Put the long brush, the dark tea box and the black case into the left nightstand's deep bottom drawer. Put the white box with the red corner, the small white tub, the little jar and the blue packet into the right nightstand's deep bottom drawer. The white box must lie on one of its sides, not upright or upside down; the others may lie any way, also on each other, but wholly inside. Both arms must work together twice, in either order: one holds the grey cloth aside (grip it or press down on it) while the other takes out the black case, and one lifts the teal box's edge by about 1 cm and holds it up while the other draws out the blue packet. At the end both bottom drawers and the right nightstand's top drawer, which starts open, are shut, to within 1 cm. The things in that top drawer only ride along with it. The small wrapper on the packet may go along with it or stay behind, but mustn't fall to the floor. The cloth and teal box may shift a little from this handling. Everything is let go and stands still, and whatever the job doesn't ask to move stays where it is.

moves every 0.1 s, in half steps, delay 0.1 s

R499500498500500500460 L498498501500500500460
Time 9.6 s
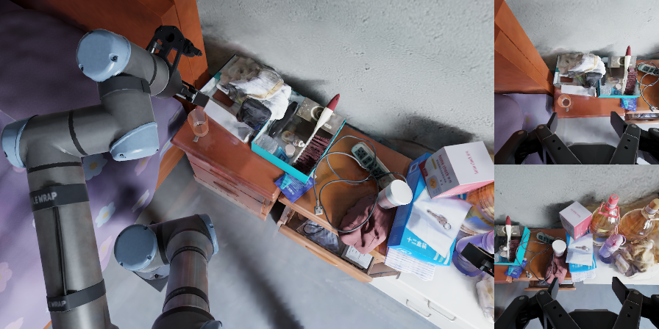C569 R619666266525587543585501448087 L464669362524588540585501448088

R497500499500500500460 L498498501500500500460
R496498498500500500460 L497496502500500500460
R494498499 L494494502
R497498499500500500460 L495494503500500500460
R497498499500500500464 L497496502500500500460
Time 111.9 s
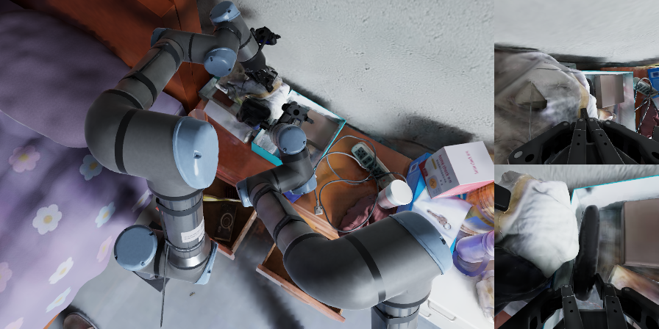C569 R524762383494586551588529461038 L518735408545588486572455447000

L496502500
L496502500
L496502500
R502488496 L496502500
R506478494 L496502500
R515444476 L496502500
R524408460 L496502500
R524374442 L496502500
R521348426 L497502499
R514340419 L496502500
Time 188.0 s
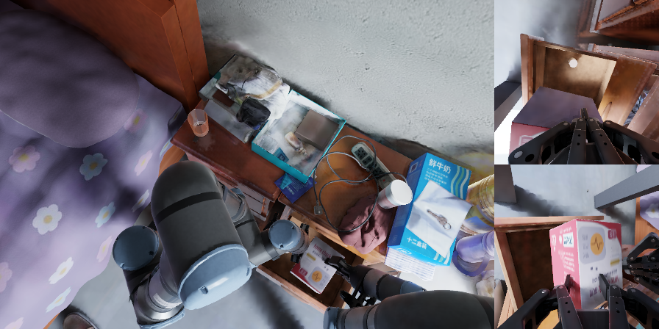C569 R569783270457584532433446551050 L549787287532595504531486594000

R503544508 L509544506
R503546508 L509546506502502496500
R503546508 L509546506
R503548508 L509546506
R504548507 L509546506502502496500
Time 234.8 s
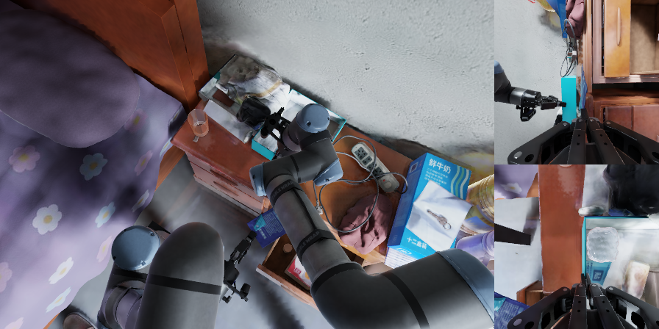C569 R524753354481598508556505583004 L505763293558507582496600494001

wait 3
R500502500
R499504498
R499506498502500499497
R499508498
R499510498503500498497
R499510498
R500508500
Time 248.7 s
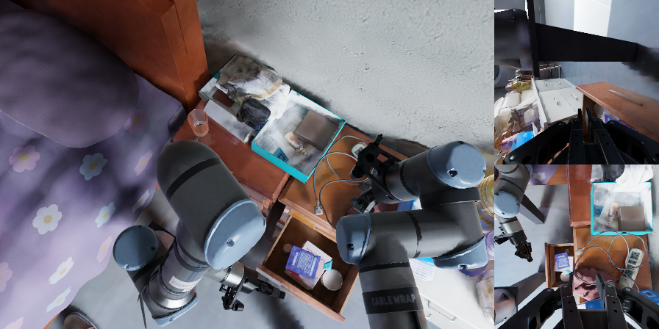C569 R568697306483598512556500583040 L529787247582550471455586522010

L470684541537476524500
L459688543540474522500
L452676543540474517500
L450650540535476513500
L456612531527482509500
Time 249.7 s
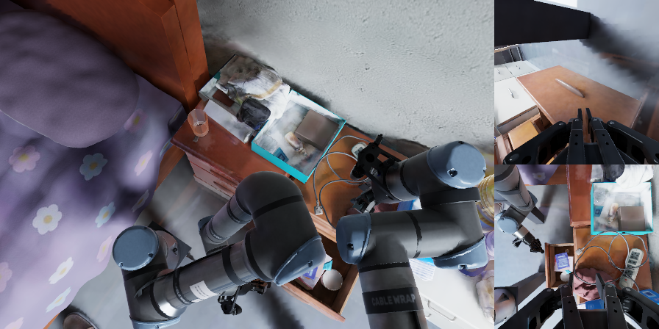C569 R568697306483598512556500583040 L521824256576566502438571534010

L498504501
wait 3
L524508530505496497500
L582516604521482489500
L649520704539464479500
L636518691536466482500
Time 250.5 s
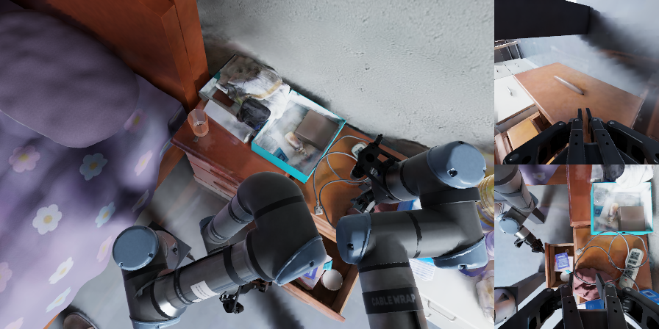C569 R568697306483598512556500583040 L524825260576564506438570535010

L669508760549454476500
L621502698536464482500
L625492729540458481500
L601488704534462483500
L572488656527470487500
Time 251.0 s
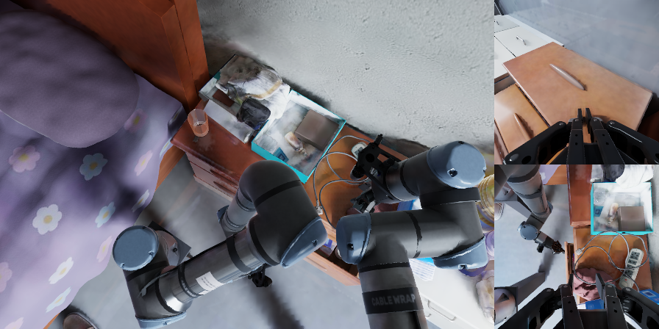C569 R568697306483598512556500583040 L546826293579551534438570537010

L547490605518480491500
L524494559509490496500
L511498528506496498500
L504500514
L503500508
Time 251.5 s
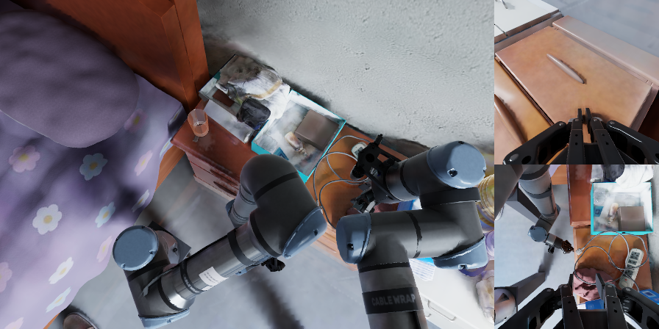C569 R568697306483598512556500583040 L553825308577544547438569537010

L500500504
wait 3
L494492494
L486484485
L470456465
L458430446
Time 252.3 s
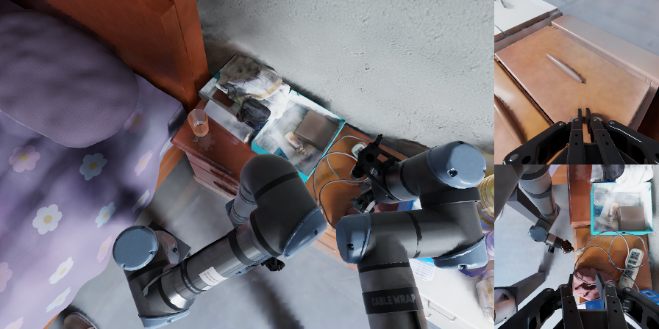C569 R568697306483598512556500583040 L552825308576544547437568538010

L443402427
L432382413
L422370405
L438396426
L436394423
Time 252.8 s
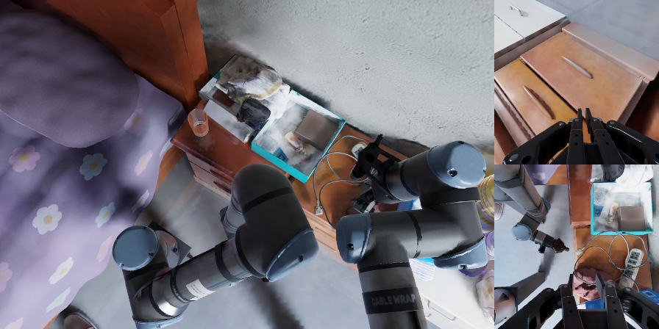C569 R568697306483598512556500583040 L544810298576544547438568538010

L441404431
L443406430
L456428447
L470452465
L483472480
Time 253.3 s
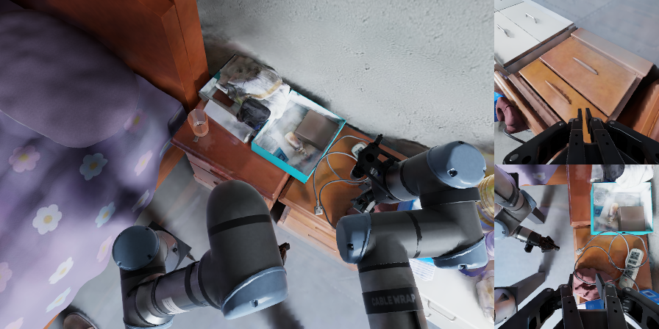C569 R568697306483598512556500583040 L535796287576544547438568538010

L491486489
L497492495
L498496497
hold
hold
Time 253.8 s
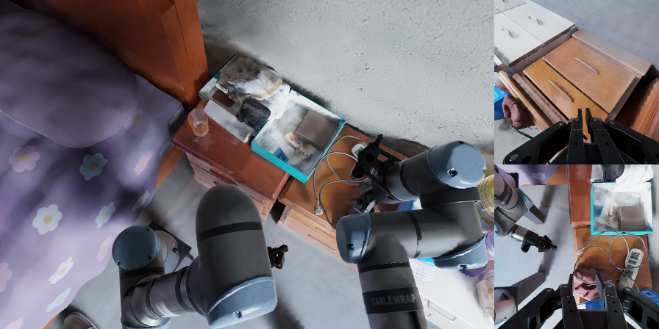C569 R568697306483598512556500583040 L534794286576544547438568538010

hold
hold
hold
hold
hold
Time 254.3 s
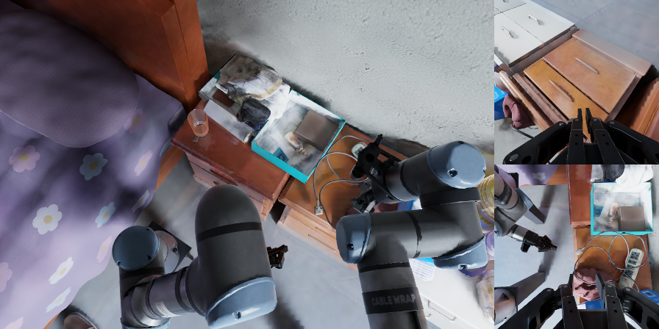C569 R568697306483598512556500583040 L534794286577544547438569538010

hold
hold
hold
hold
hold
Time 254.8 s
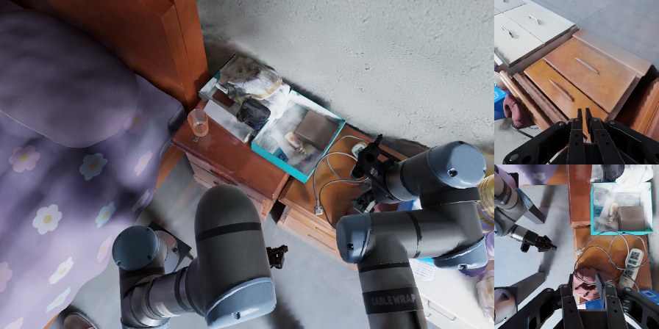C569 R568697306483598512556500583040 L534794286577544547438569538010

done
